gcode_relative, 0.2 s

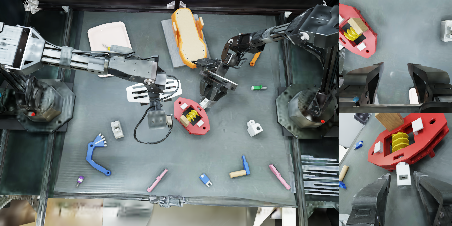R 19 -110 34, -80 43 -42, 60 57 -56, 34. L -13 64 148, 1 -1 -100, -18 98 -1, 39. Camera -284 22 937, 28 0 -96, 2 -100 1

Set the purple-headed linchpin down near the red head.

T1 G91 G1 X7.8 Y-3.5 Z3.8 A0.3 B-0.5 C0.5 S34.0
T2 G91 G1 X2.4 Y18.1 Z6.8 A-0.7 B0.1 C8.6 S39.3
